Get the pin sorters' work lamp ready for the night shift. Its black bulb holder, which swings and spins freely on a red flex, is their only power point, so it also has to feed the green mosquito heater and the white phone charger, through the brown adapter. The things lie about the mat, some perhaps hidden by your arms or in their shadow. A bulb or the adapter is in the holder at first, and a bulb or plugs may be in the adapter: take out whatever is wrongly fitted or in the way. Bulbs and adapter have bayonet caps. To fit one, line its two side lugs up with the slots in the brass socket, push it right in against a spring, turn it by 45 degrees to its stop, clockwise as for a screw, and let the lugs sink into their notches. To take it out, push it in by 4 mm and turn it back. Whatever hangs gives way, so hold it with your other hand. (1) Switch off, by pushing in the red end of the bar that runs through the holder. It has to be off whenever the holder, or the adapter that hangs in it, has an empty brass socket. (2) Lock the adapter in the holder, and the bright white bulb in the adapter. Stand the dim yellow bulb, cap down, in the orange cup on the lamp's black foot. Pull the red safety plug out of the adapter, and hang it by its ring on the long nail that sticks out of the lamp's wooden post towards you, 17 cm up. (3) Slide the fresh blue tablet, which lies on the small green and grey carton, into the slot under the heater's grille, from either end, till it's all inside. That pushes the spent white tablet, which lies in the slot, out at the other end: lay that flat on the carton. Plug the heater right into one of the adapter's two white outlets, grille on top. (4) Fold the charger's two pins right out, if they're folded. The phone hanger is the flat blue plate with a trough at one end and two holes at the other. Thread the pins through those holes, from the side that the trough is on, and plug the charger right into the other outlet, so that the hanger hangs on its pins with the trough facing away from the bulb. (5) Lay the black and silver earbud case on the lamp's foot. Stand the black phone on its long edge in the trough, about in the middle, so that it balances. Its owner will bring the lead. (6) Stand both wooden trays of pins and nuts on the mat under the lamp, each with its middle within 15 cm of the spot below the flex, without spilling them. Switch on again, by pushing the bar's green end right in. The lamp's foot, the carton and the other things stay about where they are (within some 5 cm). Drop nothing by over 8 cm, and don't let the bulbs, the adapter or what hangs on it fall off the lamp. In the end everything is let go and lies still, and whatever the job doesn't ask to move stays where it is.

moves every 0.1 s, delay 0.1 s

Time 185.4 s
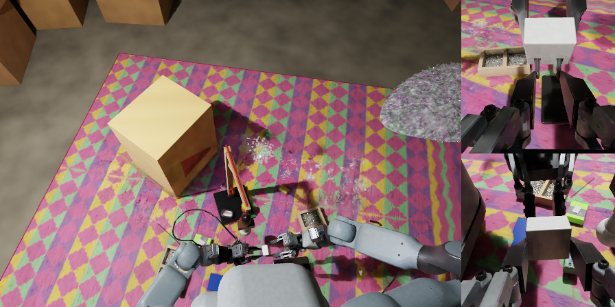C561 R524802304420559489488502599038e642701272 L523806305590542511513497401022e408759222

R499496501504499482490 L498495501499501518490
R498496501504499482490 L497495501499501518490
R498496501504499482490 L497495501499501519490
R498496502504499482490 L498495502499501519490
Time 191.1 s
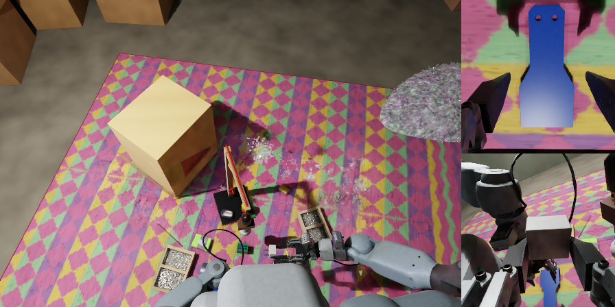C561 R527784300402521501508533594038e646701260 L487856281509600499480501402070e410762228

R503497496495504509490 L501500498
R503497497495504509490
R504496498495504509490
R503498497496503507490 Le512504487
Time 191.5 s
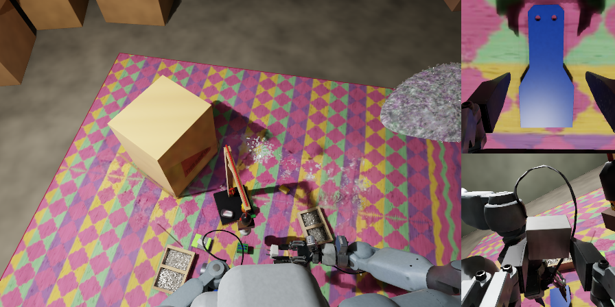C561 R528781300400507506509540591038e645704261 L487856280509600499480500402070e413763224

R501501498498502503490e500507495 Le512504487
Re501504494 L501501497
hold
hold
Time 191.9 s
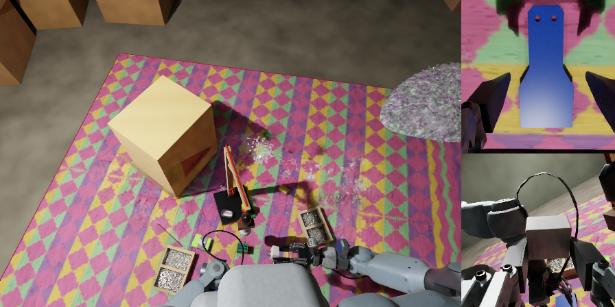C561 R529781299400503508509542590038e645706260 L487856280509600498480500402070e415764221

hold
hold
L501510500
L502518500
L501520498
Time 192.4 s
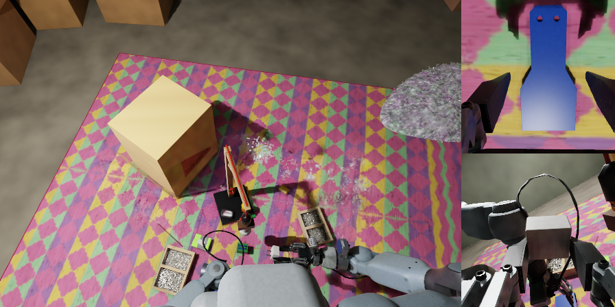C561 R529781299400503508509542590038e645706260 L487859281509600499480501402070e416764221

L500512498e512504491
L501509498e513504490
L501510498
L500511499
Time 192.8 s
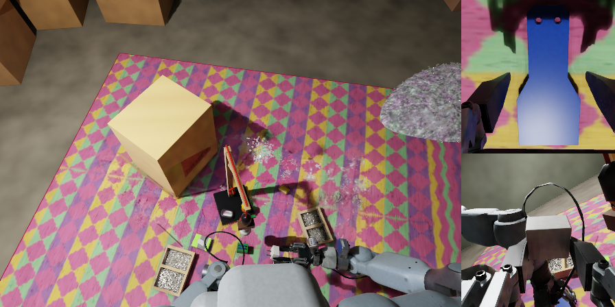C561 R529781299400503508509542590038e645706260 L488864280509600499480501402070e420766218

L500509499
L501508499e510503494
L501507499e511503493
L500508498
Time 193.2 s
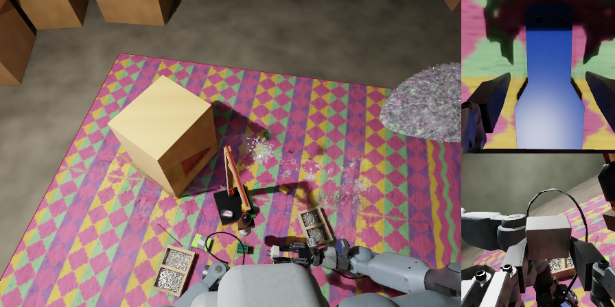C561 R529781299400503508509542590038e645706260 L488867280509600499480501402070e423766217

L499506500
L500503500
hold
L500500501500500500460
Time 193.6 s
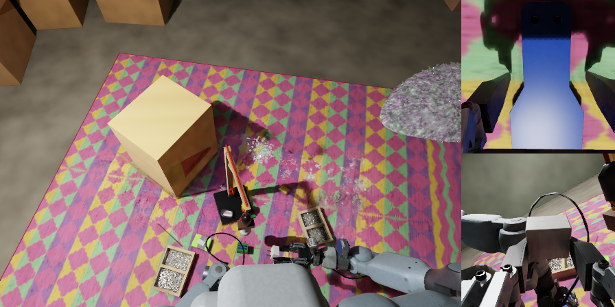C561 R529781299400503509509542590038e645706260 L488869280509600498480500402070e424767216

L500500501500500500460
L500500501500500500460
L500500501500500500460
L500500501500500500460
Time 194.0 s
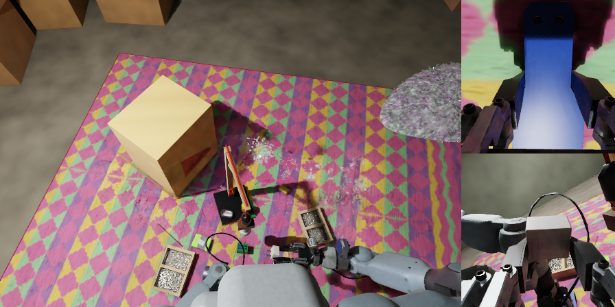C561 R529781299400503509509542590038e645706260 L488869280509600498480500402042e424767216

L500500501500500500460
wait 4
R490500507 L500485499
R479501513 L500470500
R472500515 L501461502
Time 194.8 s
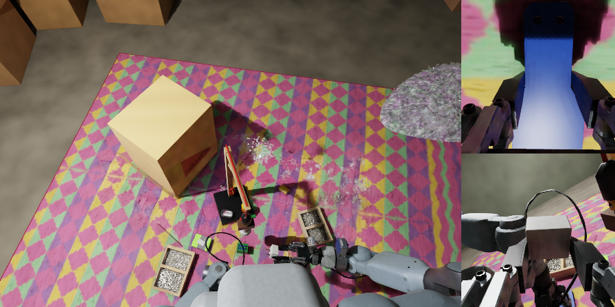C561 R527782301400503509510543590038e644707261 L488866279509600498480499402042e423766217

R481499510 L501472501
R482498507e496512502 L504473504498498493490
R478497507e496514501 L505469505495496488490
R480495504 L499475510498497491490
